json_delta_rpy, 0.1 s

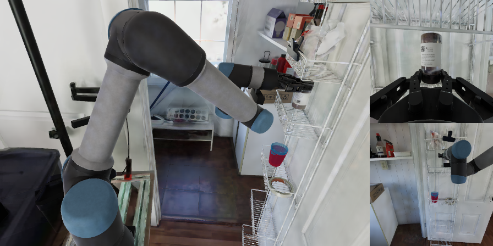R 644 341 378, 99 -10 -11, 10 100 1, 42. Camera 204 -310 635, 4 85 -53, 100 -4 1

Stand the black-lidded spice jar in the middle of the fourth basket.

{"arm": {"position": {"x": 0.9, "y": -0.1, "z": -9.7}, "rotation": {"roll": -0.1, "pitch": 0.3, "yaw": 0.0}, "grip": 0.23}}
